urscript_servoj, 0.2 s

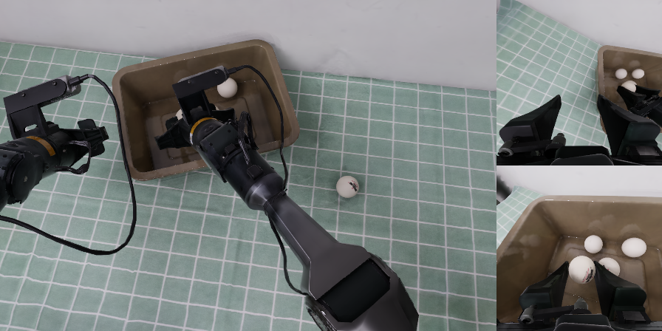R joints 44 150 -132 -5 33 14, 489 158 57, 52 45 -73, 57 -82 -10, 39. L joints 0 89 -53 3 23 -30, 389 305 136, 57 6 -82, 38 -90 20, 62. Camera 131 -9 753, 37 6 -93, 13 -99 -1
servoj([0.7733, 2.6112, -2.3036, -0.0865, 0.5812, 0.2511]) # right
rq_move(156) # right
servoj([0.0011, 1.5524, -0.9229, 0.0598, 0.4004, -0.5177]) # left
rq_move(97) # left

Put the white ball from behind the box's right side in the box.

servoj([0.7915, 2.6517, -2.3154, -0.1422, 0.5470, 0.3117]) # right
rq_move(123) # right
rq_move(96) # left
